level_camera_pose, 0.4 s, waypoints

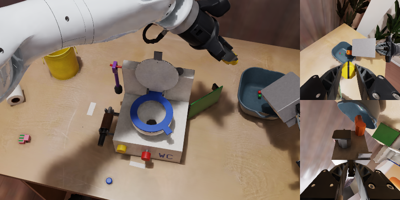R 335 613 332, -43 -6 90, -80 48 -36, 12. L 175 565 453, 71 71 -1, 28 -29 -91, 30. Camera 809, 0 86 51, 100 0 0
R584653333457494590420548464012 L544641363571571499528471409030

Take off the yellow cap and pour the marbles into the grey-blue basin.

R584653333457495590420548465000 L543641363571571499529471409018
